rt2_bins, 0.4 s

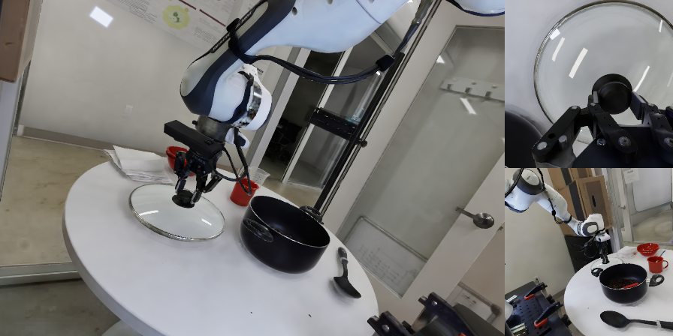R 680 142 81, 2 2 -100, 87 49 2, 46. Camera 142 458 369, 72 -65 -24, -53 -75 40

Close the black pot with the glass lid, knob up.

0 125 122 180 128 128 128 239
